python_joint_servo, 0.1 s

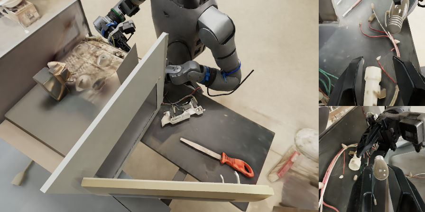R joints -6 -40 10 8 15 -82 74, 143 -88 80, -7 97 -23, 38 24 89, 16. L joints 6 35 -31 -51 -7 42 -30, 149 -33 41, 28 -87 -40, -95 -32 2, 35. Camera 392 333 581, -31 -33 -89, -74 68 1
right.servo_j([-0.109, -0.695, 0.170, 0.141, 0.255, -1.438, 1.287])
right.gripper.move(0.016)
left.servo_j([0.099, 0.603, -0.546, -0.884, -0.125, 0.739, -0.523])
left.gripper.move(0.035)

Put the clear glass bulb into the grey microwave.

right.gripper.move(0.000)
left.servo_j([0.118, 0.559, -0.550, -0.758, -0.175, 0.402, -0.620])
left.gripper.move(0.030)
